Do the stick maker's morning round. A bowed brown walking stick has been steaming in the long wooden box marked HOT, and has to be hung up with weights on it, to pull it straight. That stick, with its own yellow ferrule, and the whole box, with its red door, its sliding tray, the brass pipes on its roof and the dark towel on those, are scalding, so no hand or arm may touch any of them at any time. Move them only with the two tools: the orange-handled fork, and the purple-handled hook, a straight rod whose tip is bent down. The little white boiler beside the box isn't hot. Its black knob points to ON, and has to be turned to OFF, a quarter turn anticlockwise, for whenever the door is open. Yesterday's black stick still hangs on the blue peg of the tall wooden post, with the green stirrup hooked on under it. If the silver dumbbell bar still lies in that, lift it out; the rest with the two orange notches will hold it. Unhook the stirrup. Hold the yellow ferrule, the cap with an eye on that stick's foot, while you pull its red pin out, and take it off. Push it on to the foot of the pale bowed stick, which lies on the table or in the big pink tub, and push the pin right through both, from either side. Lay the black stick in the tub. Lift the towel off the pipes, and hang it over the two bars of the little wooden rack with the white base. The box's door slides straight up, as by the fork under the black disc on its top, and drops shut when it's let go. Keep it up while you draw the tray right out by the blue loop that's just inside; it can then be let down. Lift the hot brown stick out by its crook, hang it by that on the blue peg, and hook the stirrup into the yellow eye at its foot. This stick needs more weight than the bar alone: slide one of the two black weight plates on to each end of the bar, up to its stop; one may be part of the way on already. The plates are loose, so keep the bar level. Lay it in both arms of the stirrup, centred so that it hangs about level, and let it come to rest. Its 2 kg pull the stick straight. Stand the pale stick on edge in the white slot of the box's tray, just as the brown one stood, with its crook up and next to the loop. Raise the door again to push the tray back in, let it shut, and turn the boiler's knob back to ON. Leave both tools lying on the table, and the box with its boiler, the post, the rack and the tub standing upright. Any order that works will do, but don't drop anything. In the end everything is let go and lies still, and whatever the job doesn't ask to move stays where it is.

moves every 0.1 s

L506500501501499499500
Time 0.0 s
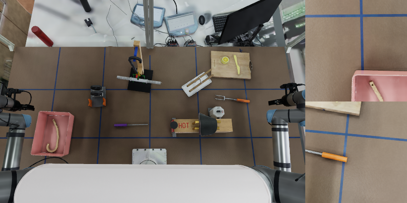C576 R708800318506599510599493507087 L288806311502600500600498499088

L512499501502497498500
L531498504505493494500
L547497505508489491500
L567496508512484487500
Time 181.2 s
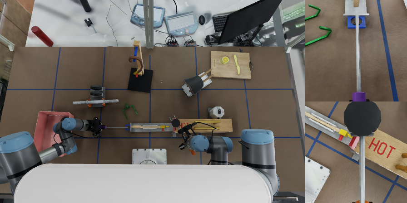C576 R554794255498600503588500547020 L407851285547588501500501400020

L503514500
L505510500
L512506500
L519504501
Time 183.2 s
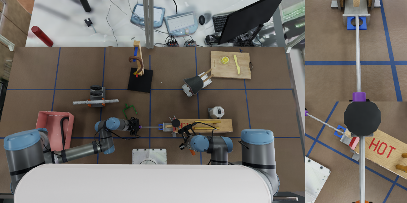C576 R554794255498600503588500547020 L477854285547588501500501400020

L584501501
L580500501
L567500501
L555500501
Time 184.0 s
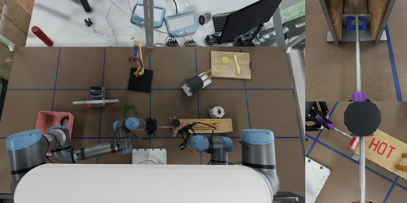C576 R554794255498600503588500547020 L505854285547588501500501400020

L507501500
L503501500
hold
hold
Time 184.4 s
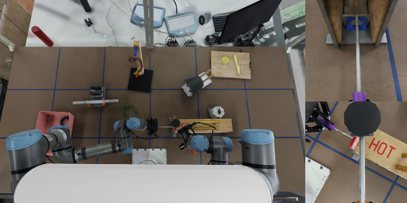C576 R554794255498600503588500547020 L506854285547588501500500400020

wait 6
L502500500
L503500500
L503500500
L503500500
L497499500501500499490
L492498500
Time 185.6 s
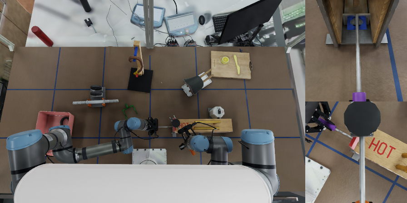C576 R554794255498600503588500547020 L507855285547588501500500400020

L490497500
L489495500
L491490500
L493485500501500499490
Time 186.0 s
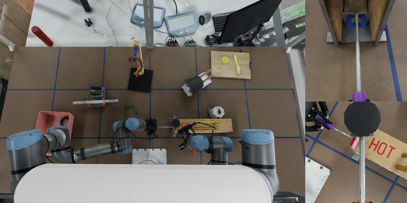C576 R554794255498600503588500547020 L505854285547588501501501400020

L494484501
L494484501
L490488501
L487491501
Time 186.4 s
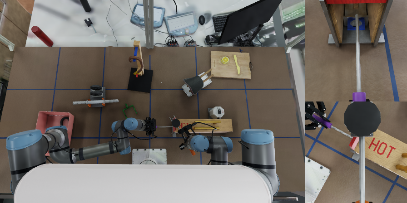C576 R554794255498600503588500547020 L503850285548588502501501400020

L472495501
L459497501
L449498500
L444498500
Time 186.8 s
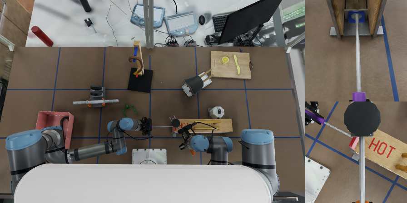C576 R554794255498600503588500547020 L495850285548588502501502400020

R500507500 L452498501500498499490
R500513500501500500490 L462499502500497499490
R499532500502500501490 L477500504500493498490
R499548500504500502490 L490502507500489498490
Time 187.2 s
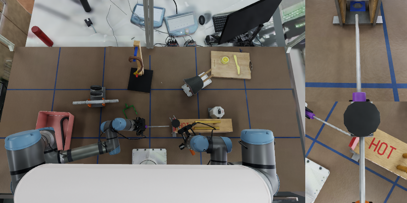C576 R554797255498600504588500547020 L485850286548588503503501400020

R499563499504500503490 L504505512500480497490
R500573499505500504490 L515508516500473497490
R500572499505500504490 L517514516500472497490
R501569499504500504490 L518517515501474497490
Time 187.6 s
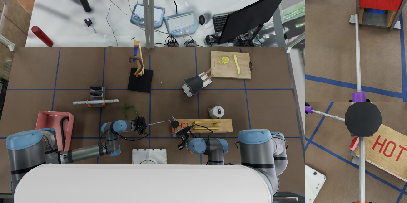C576 R554813255495600508588501547020 L487852289548587512522501403020

R501555499503500502490 L514524511501482498490
R502543499 L509530507501488498490
R502529497 L505530504500494499490
R503519495 L503528502500497499490
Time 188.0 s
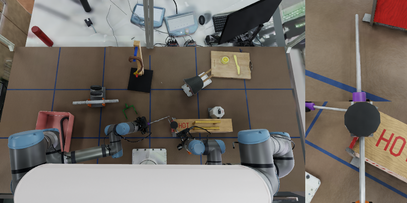C576 R554825255494599510588501547020 L490858291548586519534501406020

R509511484 L501520501
R514506474 L501513500
R524502455 L500507500500500500525
R532499440 L500503500500500500525
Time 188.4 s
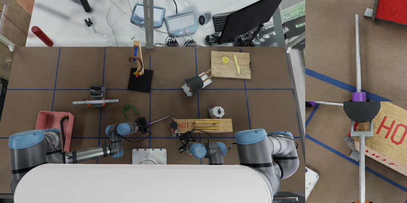C576 R558827249494599510588500547020 L490862291548586519535501406020

R537499431 L500501500500500500525
R539500426 L500500500500500500525
R535508435500496501490 L500500500500500500523
R531516445500493501490 L500499500500500500508
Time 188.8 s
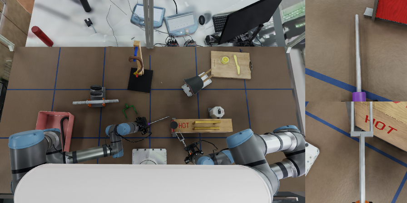C576 R566828232494599510588500547020 L490863291548586519535501406045

R524538460500485501490
R520559473500478501490
R515574483500474501490
R512583491500471501490
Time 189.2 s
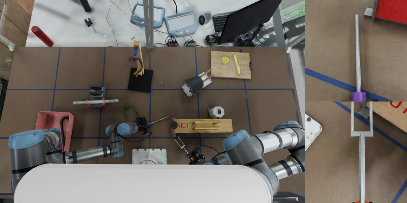C576 R571840224492599509580501561020 L490863291548586519535501406045

R509579496500477501490
R505572499501484501490
R502557500501491501490
R501544500500495500490
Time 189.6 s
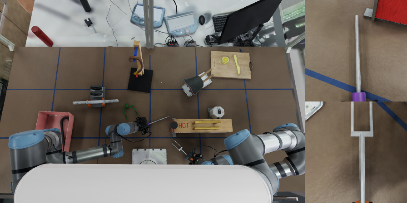C576 R573857224490599508569501572020 L490862291548586519535501406045

R500529500
R499517500
R499509500500500500525
R499504500500500500525
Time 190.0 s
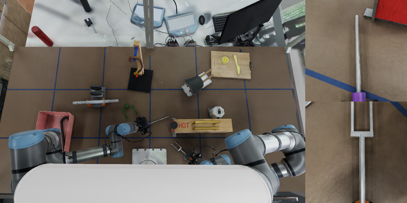C576 R573863224490599508568501573020 L490862291548586519535501406045

R499502500500500500525
R499501500500500501525
R499500500500500501523
R499500500500500500507
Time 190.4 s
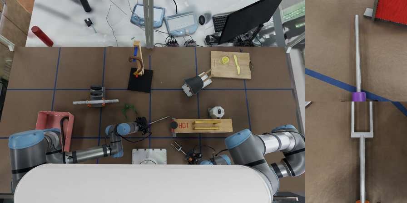C576 R573863224489599508568502573045 L490862291548586519535501406045

hold
hold
hold
hold
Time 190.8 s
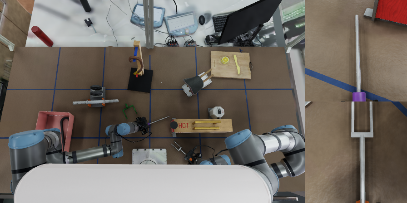C576 R573863224490599508568501573045 L490862291548586519535501406045

hold
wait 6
R500494500 L500494500
R500487500 L500488500
R501468500 L500472500
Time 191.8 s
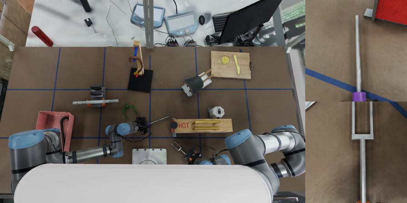C576 R572862224490599508568501573045 L490861291548586519535501406045

R502451500 L500457500
R504428501 L495452504497494501500
R506411503500501500500 L490450508494490502500
R518404512499505500500 L480460518488479504500
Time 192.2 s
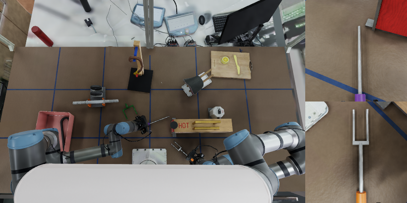C576 R573846224490599508569501573045 L489851292546587519538499408045

R530402521499509499500 L471470525482469507500
R547412535498515499495 L463481532477461508495
R560422545497519498495 L458488537474455510495
R571435553497523498495 L456492539472452510493
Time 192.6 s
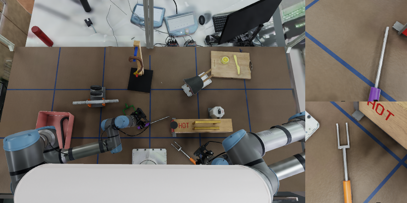C576 R584825231491599507576502565043 L481846299535592515564488424044

R578444559497526498490 L454495541471450510490
R583451561496527498500 L454496541470449511494
R586454563496528498500 L453497542470449511500
R586457562496528498500 L453498542470449511495
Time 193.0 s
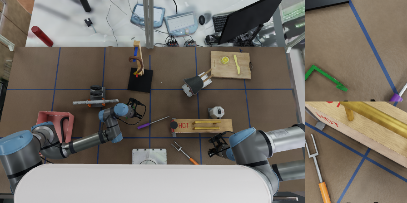C576 R603812246494600506589502546036 L470845309522597503590481461036

R586459561496527498504 L453497542470449511500
R585460559496527498505 L453497542470449511500
R583461558496527498505 L454497542470449511500
R577464564496529499505 L457497539471452510495
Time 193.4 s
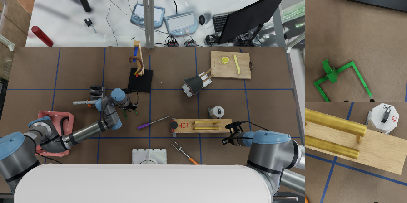C576 R621804259498600504596501528038 L460845318516598489599484500034

R571467571496531499500 L460497537473454510500
R551477582497534500500 L468497530478463508500
R532486590497536501500 L475497523483471506500
R504500595498535501500 L484497515489481504500
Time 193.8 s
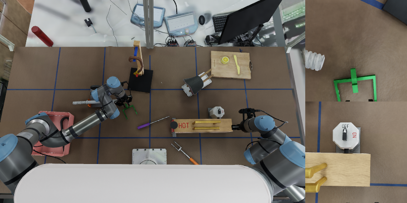C576 R638798280500600501600500498040 L450845327515595472592497539031

R481512597498534501500 L491498509494489502500
R468522589498532501500 L496499505497494501500
R461528581498530500500 L499499503499497501500
R465537564499530500500
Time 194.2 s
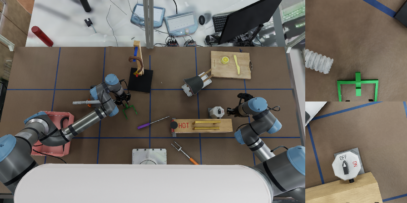C576 R632802301499600499596500471040 L448845329516594470589500546031

R471544549499531500500
R480553531499533500495
R487558518499535500495
R493552508499530500494
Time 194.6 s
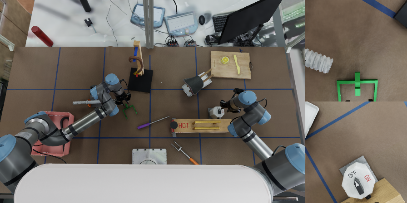C576 R627814311499600499585500447038 L449844329515594470589500546031

R497544503500525500490
R499530501500516500500
R500519500500510500500
R501511499500505500500
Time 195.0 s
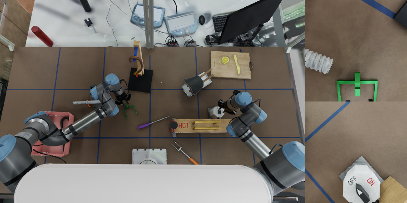C576 R626822312499600499575501434031 L449844329515594470589500546031

R501506499
R501504499
R501503499
R501502499
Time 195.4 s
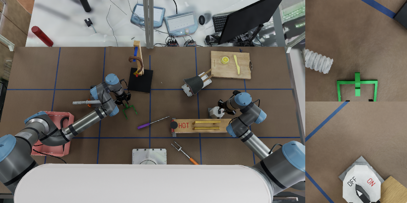C576 R626823312498600499574501432030 L449844329515594470589500546031

R501501499
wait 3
L500504498
L501509497
L502520493
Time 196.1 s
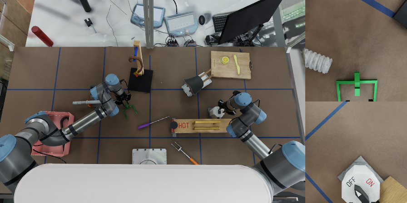C576 R626823311499600499574500432030 L449845329516594470589500546031

L503531491
L503534490
L504534490
L503530491
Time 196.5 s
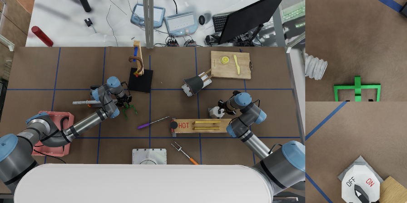C576 R626823311499600499574500432030 L450851327516594470589500546031

L502525492
L501518495
L500512497
L500507498
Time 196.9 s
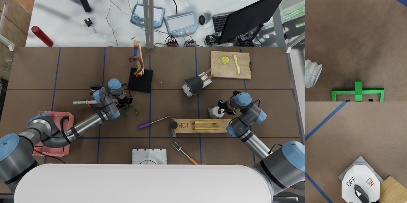C576 R626823311499600499574500433030 L451856325516594470589500546031

L500504499
L500503499499500500469
L500502500500500500469
L500501500500500500469
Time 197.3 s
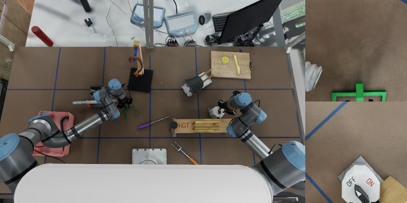C576 R626823311499600499574500432030 L450858325515594470589500546027

hold
L501499500500500499478
L500499500500500500490
L500499500500500500490
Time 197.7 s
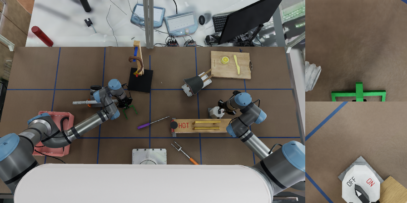C576 R626823311499600499574500432030 L451857325516594470589500546011

L500499500500500500490
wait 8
R500504500500497500500 L499494500
R500507500500493499500 L499489500
R500515499500484499500 L499472500
R500523499500475499500 L499457500
R499525499499473500500 L501440502503501501490
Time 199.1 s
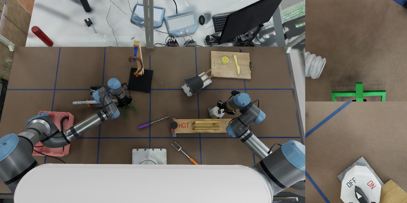C576 R626826311499600499581500441030 L451851325516594470589500546011

R499526499499472500500 L502429504507502501490
R499523499499478500500 L506432512518505503490
R499521499500483500500 L508439519529509505490
R499519499500489500500 L512454525540512507490
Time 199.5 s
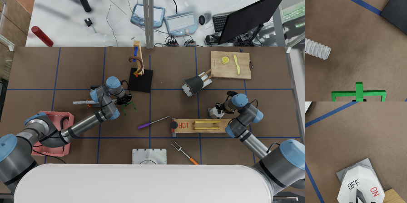C576 R626831311500600498591500458030 L452836328513598482591496542011

R499518500500494500500 L515467529547514509490
R500514500500498500488 L517478532551516510490
R500510500500501500488 L519484534553516510490
R500506500500507500488 L520487535554517509490
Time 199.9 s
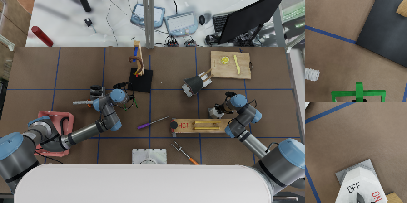C576 R626835311500600498592500461027 L455830335505598521596489527011

R500503499500512500490 L520489535555517509490
R499502499500524500493 L521489534555517509490
R499501499500536500500 L521489533555517509490
R500501499500545500500 L521489534555517510490
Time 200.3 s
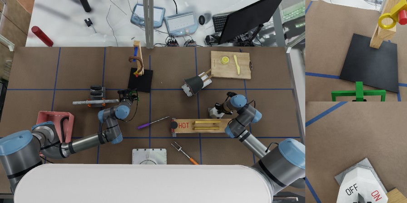C576 R626835311499600499583500445018 L460828344505578562599488506011

R500501499500552500500 L520491534554516510490
R500501499500556500500 L519492540549514509490
R500501499500557500500 L517493546543512508490
R500501499500558500500 L514495552531509505490
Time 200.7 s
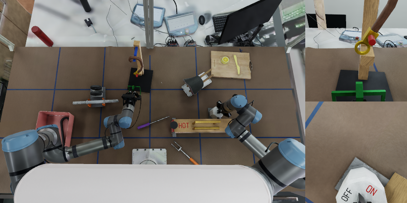C576 R626835311499600499551500414017 L466826355511547588599496490011

R500501499500557500500 L512497557521505503490
R500501499500549500500 L508498551512503502490
R500500499500540500500 L506498544506501501490
R500500499500527500500 L504499530503501501490
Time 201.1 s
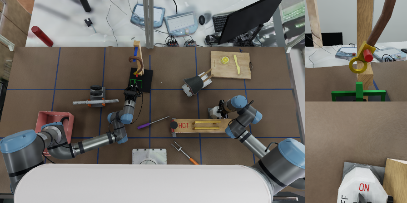C576 R626835311498600500511500401017 L468825367513535593599500486011

R500500499500516500500 L503500518
R500500499500509500488 L502500510
R500500499500504500488 L501500505
R500500499500502500488 L501500502
